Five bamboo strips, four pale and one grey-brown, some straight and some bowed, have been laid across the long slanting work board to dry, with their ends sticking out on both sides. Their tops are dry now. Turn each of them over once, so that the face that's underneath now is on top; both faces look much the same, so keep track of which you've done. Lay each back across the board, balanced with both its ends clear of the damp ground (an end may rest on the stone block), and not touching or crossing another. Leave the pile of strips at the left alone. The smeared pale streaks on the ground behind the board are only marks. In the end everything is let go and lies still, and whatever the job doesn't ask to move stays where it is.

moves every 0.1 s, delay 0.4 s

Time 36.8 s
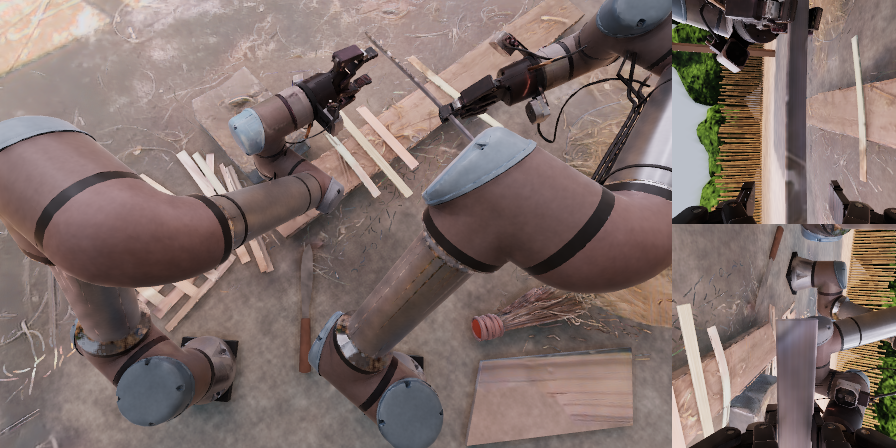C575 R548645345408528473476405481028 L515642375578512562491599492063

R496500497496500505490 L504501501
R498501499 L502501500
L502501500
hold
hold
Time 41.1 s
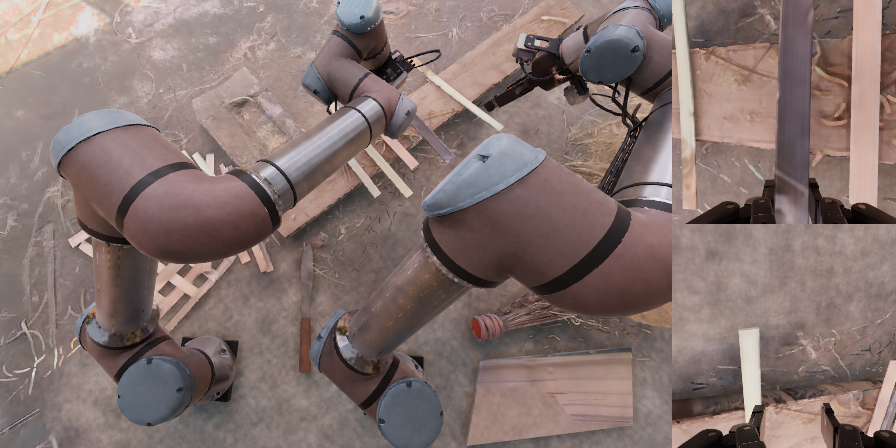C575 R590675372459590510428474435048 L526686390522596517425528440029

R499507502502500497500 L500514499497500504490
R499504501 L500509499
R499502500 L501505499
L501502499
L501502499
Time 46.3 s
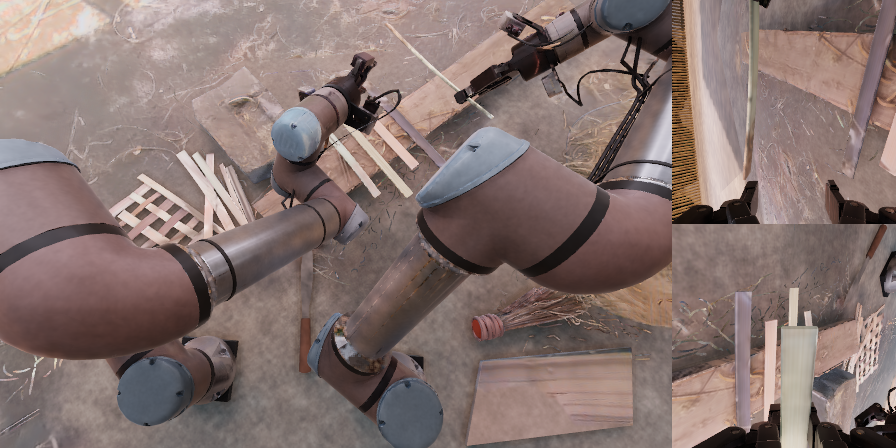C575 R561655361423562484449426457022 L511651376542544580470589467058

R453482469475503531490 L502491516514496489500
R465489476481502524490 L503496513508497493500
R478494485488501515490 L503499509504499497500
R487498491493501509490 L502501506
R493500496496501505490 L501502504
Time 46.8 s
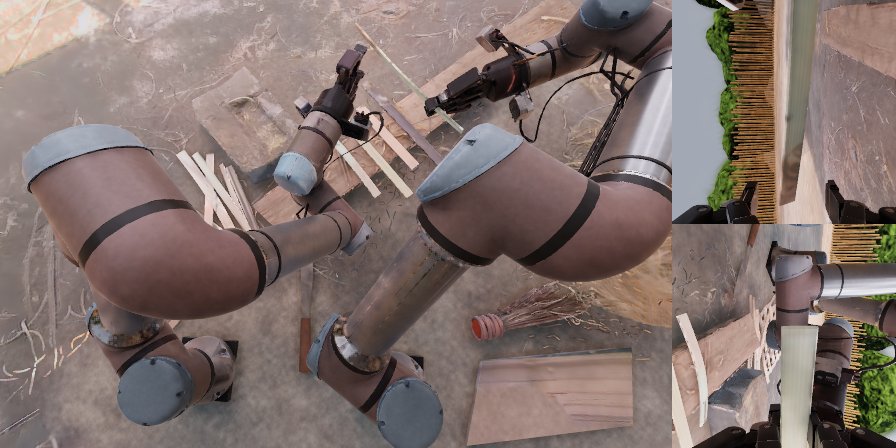C575 R540643347406520473483402486022 L508641379540507592495600495058

R497501498498500502490 L500502502
R498501499 L500502501
hold
hold
hold
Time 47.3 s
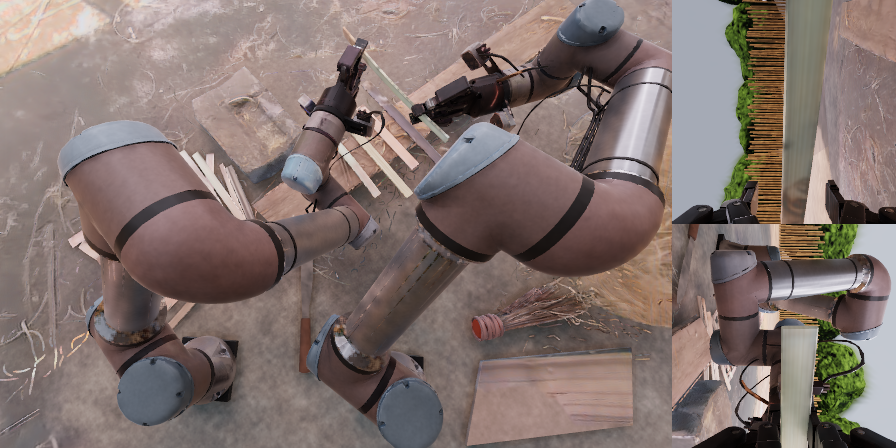C575 R533641343404501473499400499022 L509640381538500592500600500058

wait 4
L500500500500500500460
L501500501500500500460
L501500501500500500460
L501500501
L500500500500500500460
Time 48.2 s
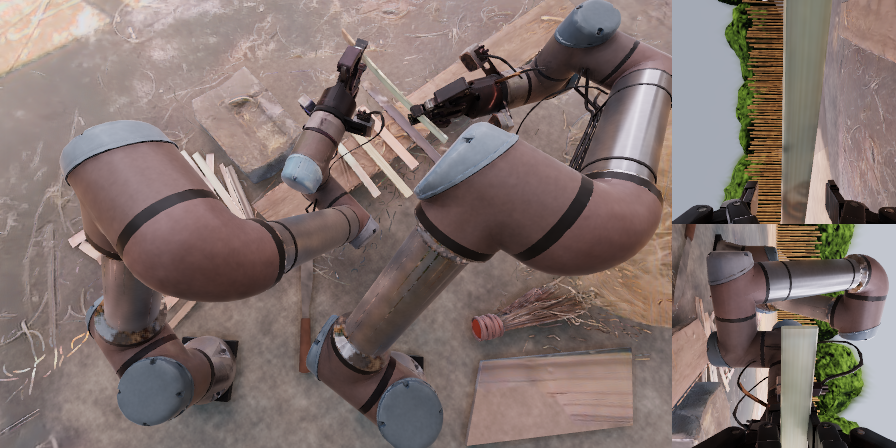C575 R532641342404500473500400500022 L509641382539500592499600500058

L500500500500500500472
L500500500500500500478
L500500500500500500478
R501500500500501500540 L500500500500500500478
R501500501500501500540
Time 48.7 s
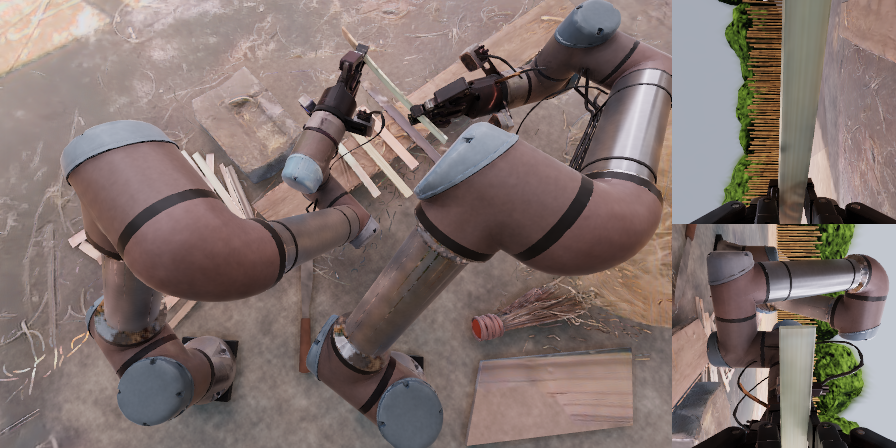C575 R532641343404500473500400500022 L509641382539500592500600500022

R507500502500501500540
R513500503500501500540
R531499506501502496540 L501503498498500502490
R547500509503503492540 L503506497497500504490
R568500510505505486529 L511517502490500513490
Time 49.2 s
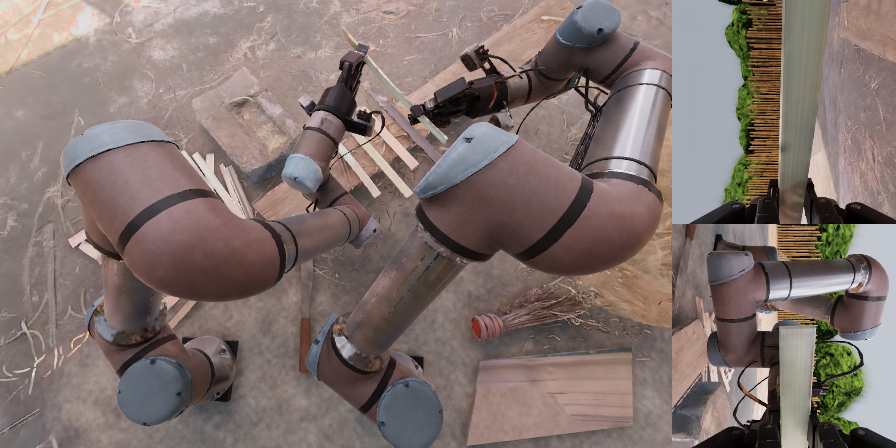C575 R532641343404500473500400500026 L509641382539500592499600500022

R583500510507508481525 L520526506483500521490
R594499509508509477519 L529538514477500529490
R600498507508511474507 L536546520472500535490
R603497506509511473500 L539552524470501538490
R605496504509512472500 L540555526468501540490
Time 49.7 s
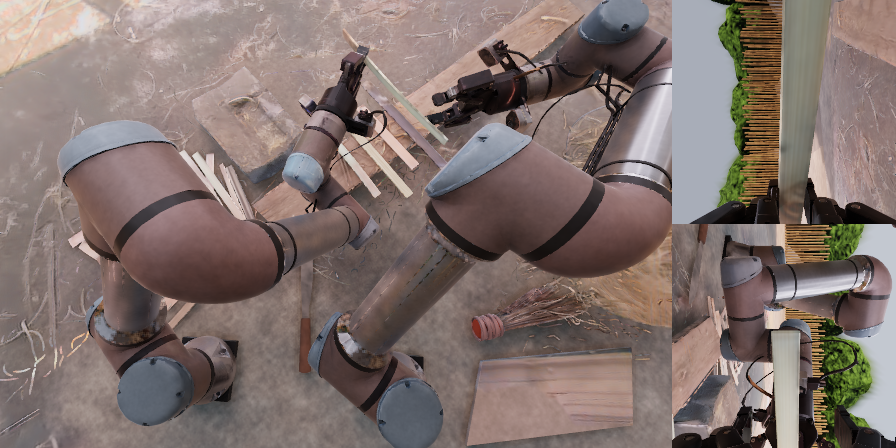C575 R543641345403507476494400498074 L510643382538505592495600497022

R606494502510512472500 L539558527468501541490
R606494501510512472500 L538559526467501542490
R605493500510512472500 L535562525467501542490
R604493499510512472500 L533564524467501543490
R594493498509511473500 L529565521467501542490
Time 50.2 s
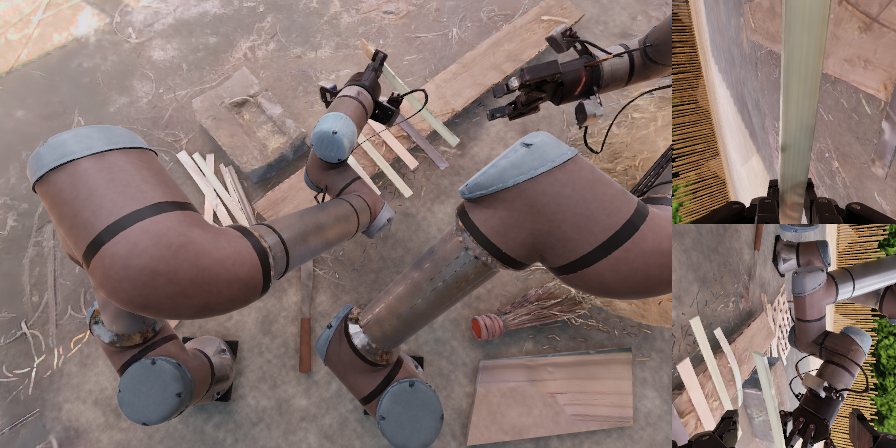C575 R572641347406533488468406491087 L521657389530543585462587469022

R585493498509510474500 L526566519467501542490
R566494498507508480500 L520564514469501540490
R550495498505506486500 L515561510470501538490
R532496499503504491500 L510553506477501529490
R519497499501502495500 L506545503484501521490
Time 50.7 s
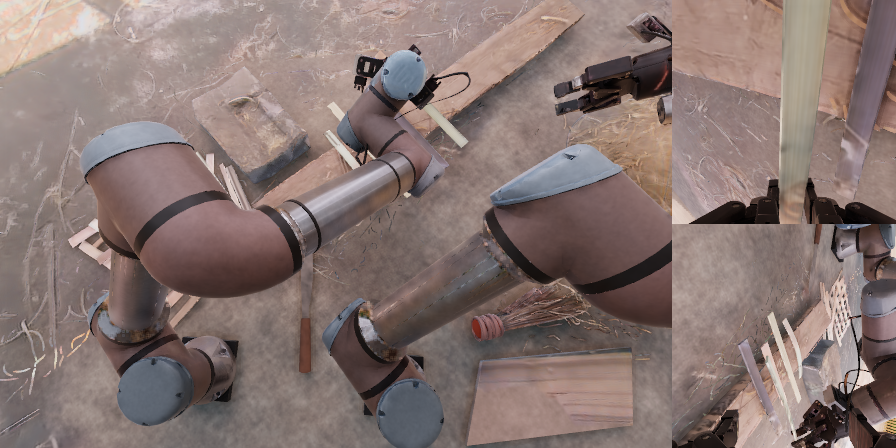C575 R603640348419558504442420488087 L532676397504577563431548446022

R510498499 L503534501490501513490
R505498499 L502526500495501507490
R502499500 L502517499497500504490
L501510499
L501506499
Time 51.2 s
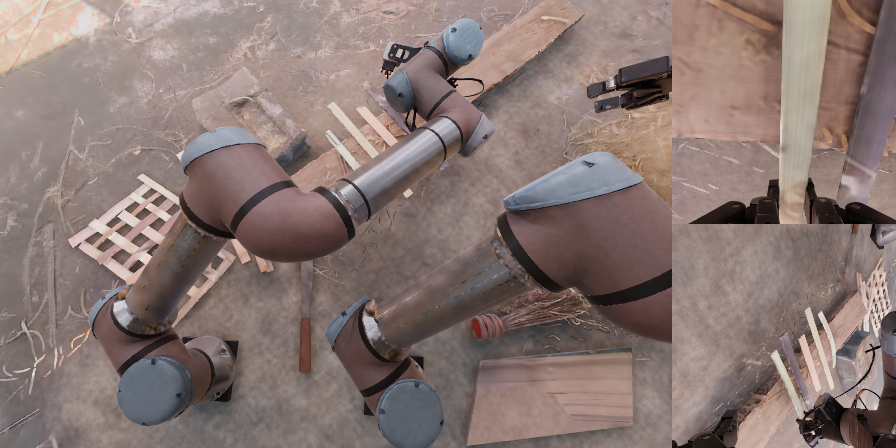C575 R617638348428569512430430488087 L536694401475588540421506439022

L501503499
L501502499
L501502499
L501502499
L501502499
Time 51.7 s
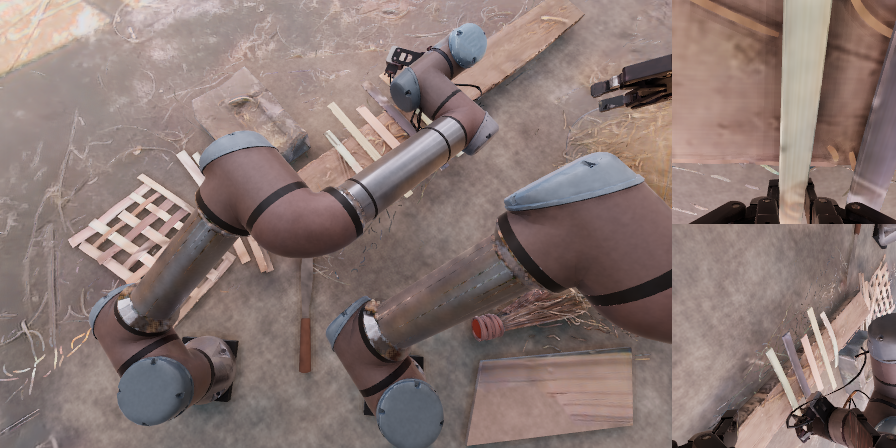C575 R618638348429570512429430488087 L536699401471588537421500439022

L501502499
L501501499
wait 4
L501501499500501500520
L501500499500501500520
L501495499500501500520
L501489499500500500520
L498470497500500500513
L494453496
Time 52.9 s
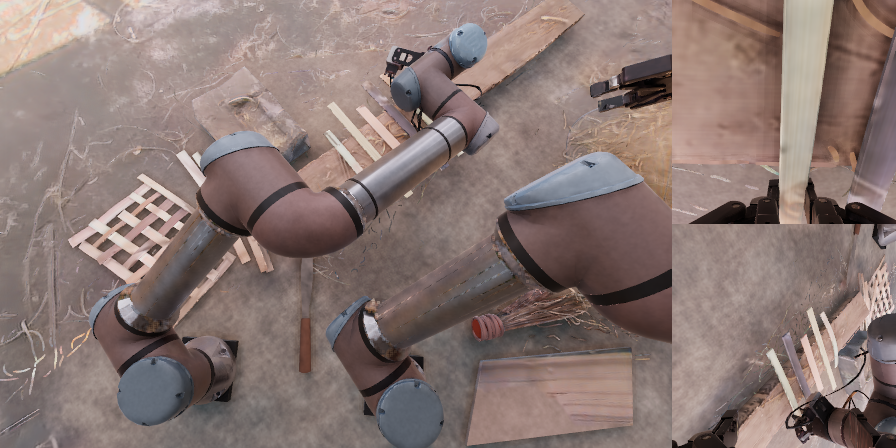C575 R618638348429570512429430488087 L536699401471588537421500439022

L486435490
L479424485
L469419478
L462419472
L457424468
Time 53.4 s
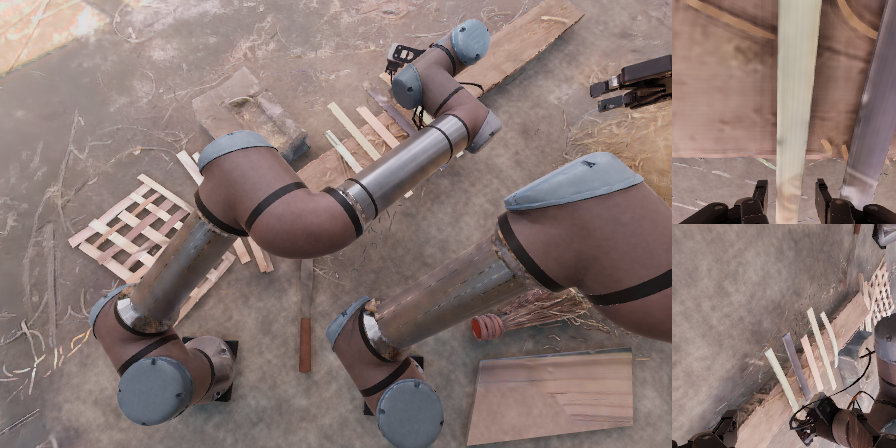C575 R618638348429570512429430488087 L536694400471588537421499439042

L453430466
L455441468
L458451471
L467463478
L474473483
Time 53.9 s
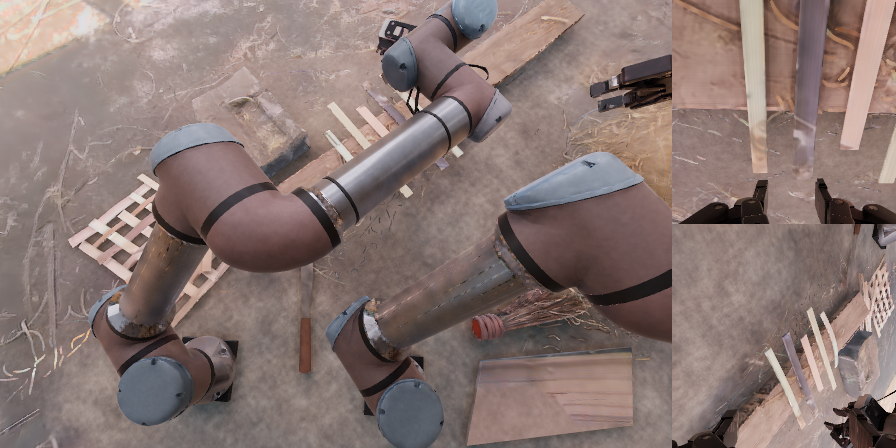C575 R618638348429570512429430488087 L528672393471588537421499439042

L483482490
L489488494
L493492498
L496495499
L497496500
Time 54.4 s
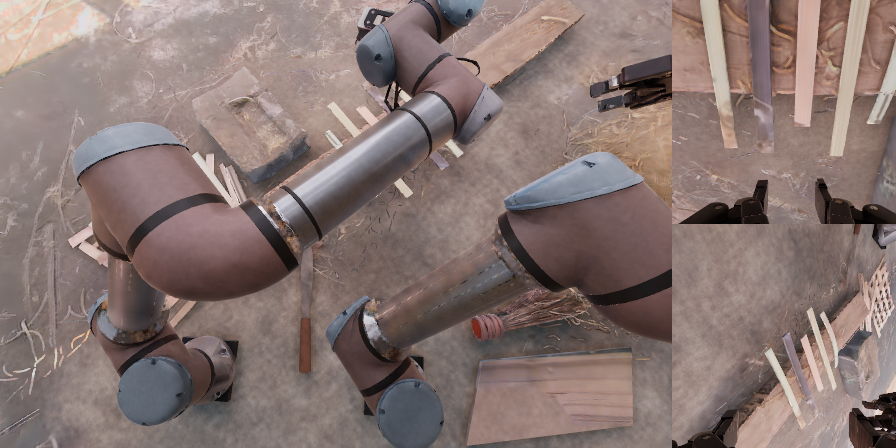C575 R618638348429570512429430488087 L517659385471588537421499439042

L498497501
L498497501
L498498501
hold
hold
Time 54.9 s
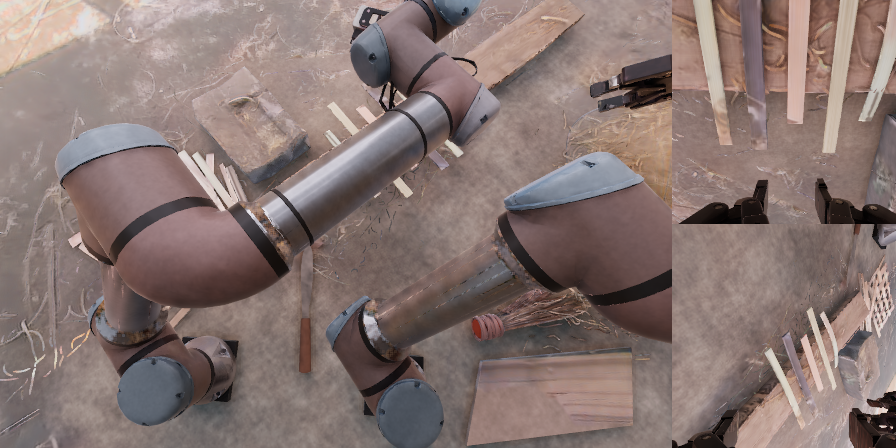C575 R618638348429570512429430488087 L516657384471588537421499439042

hold
hold
hold
hold
hold
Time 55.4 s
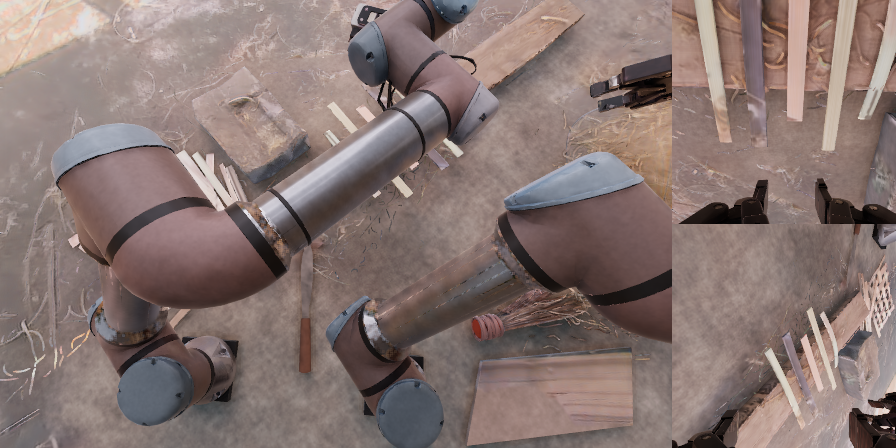C575 R618638348429570512429430488087 L515656384471588537421500439042

hold
hold
hold
hold
hold
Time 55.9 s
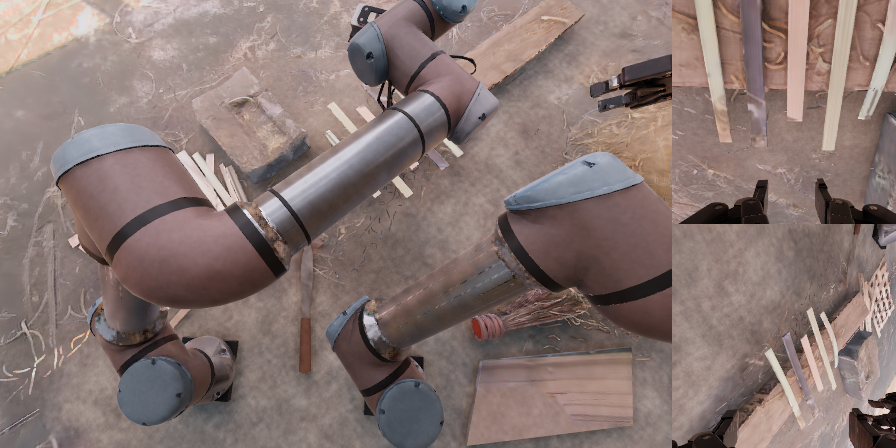C575 R618638348429570512429430488087 L515656384471588537421500439042

hold
hold
hold
hold
hold
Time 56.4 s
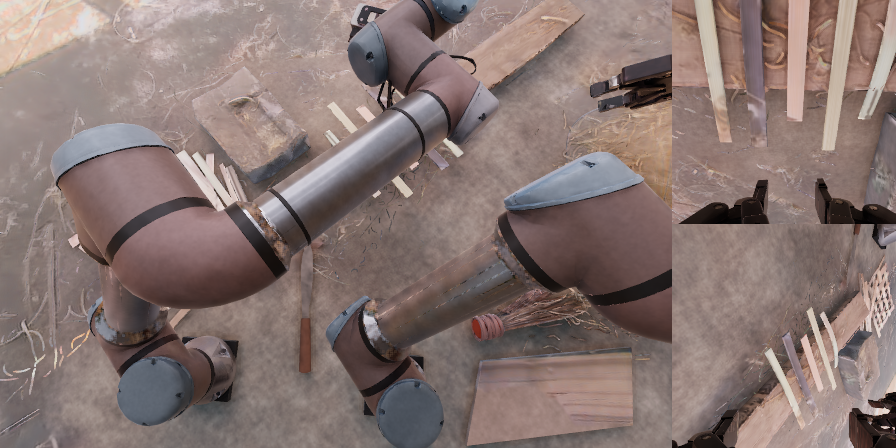C575 R618638348429570512429430488087 L515656384471588537421500439042

done
